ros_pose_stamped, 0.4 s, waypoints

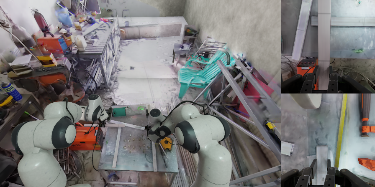R 536 -115 23, 17 -2 -98, 2 -100 2, 26. L 553 299 90, 0 0 -100, -100 0 0, 26. Camera -75 -44 1107, 70 3 -71, 2 -100 -2
right_pose: {position: {x: 0.5365, y: -0.1148, z: 0.0235}, orientation: {x: 0.996, y: 0.013, z: 0.087, w: 0.009}}
right_gripper: {position: 0.0259}
left_pose: {position: {x: 0.5529, y: 0.2994, z: 0.0903}, orientation: {x: 0.708, y: -0.706, z: -0.002, w: 0.001}}
left_gripper: {position: 0.0260}

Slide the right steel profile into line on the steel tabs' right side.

right_pose: {position: {x: 0.5505, y: -0.1119, z: 0.0205}, orientation: {x: 0.996, y: 0.002, z: 0.084, w: 0.003}}
right_gripper: {position: 0.0000}
left_pose: {position: {x: 0.5527, y: 0.2995, z: 0.0904}, orientation: {x: 0.708, y: -0.706, z: -0.002, w: 0.001}}
left_gripper: {position: 0.0002}
